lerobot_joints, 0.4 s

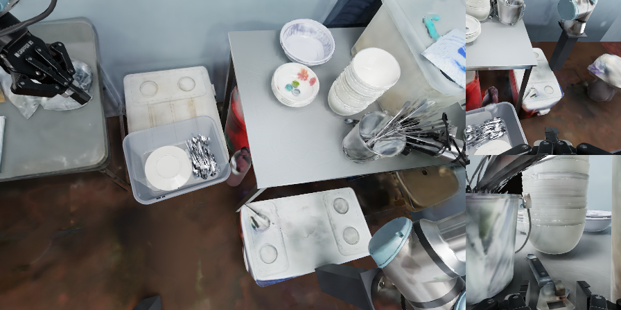R joints 24 -55 118 -94 -28 28, 485 -586 18, 64 73 -25, 75 -66 0, 56. L joints 79 -66 71 -73 -127 -78, 561 264 284, -41 -53 -74, -90 33 26, 0. Camera 259 88 701, 31 -18 -93, -22 -97 11
{"right_j1.pos": 23.8, "right_j2.pos": -54.8, "right_j3.pos": 117.7, "right_j4.pos": -93.7, "right_j5.pos": -28.2, "right_j6.pos": 28.1, "right_grip.pos": 64, "left_j1.pos": 79.2, "left_j2.pos": -65.5, "left_j3.pos": 71.0, "left_j4.pos": -73.0, "left_j5.pos": -127.0, "left_j6.pos": -78.4, "left_grip.pos": 0}

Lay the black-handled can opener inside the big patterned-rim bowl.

{"right_j1.pos": 24.1, "right_j2.pos": -54.8, "right_j3.pos": 118.0, "right_j4.pos": -95.4, "right_j5.pos": -28.3, "right_j6.pos": 29.4, "right_grip.pos": 64, "left_j1.pos": 79.2, "left_j2.pos": -65.5, "left_j3.pos": 71.0, "left_j4.pos": -73.0, "left_j5.pos": -127.0, "left_j6.pos": -78.4, "left_grip.pos": 0}
